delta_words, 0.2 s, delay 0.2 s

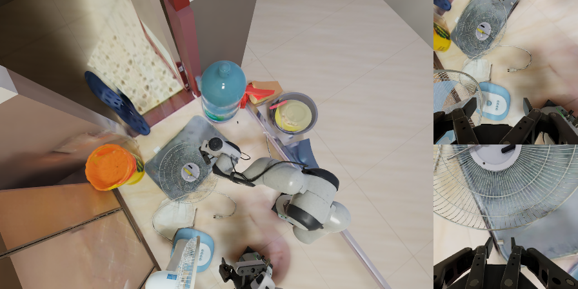R 2 1092 123, 1 100 -1, -47 1 89, 38. L 71 804 -391, -27 95 18, 96 28 -6, 87. Camera 1191, 0 99 17, 100 0 0

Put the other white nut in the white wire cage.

R right 32 up 1 near 2 ccw 9 open 1 L right 0
